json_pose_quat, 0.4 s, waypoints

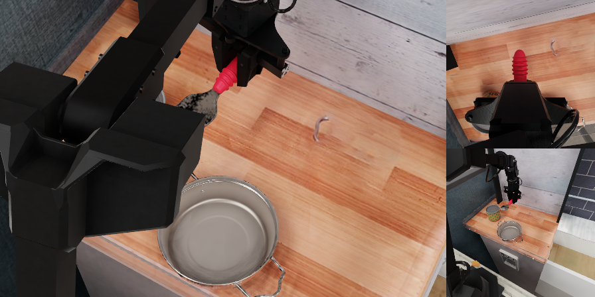R 378 91 92, -2 1 -100, -16 -99 0, 18. Camera 9 -121 624, 45 28 -85, 53 -85 0
{"arm": {"position": [0.378, 0.091, 0.092], "rotation": [0.002, -0.997, 0.082, 0.010], "gripper": 0.018}}

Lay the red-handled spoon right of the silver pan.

{"arm": {"position": [0.361, 0.063, 0.095], "rotation": [0.001, -0.957, 0.290, 0.011], "gripper": 0.000}}
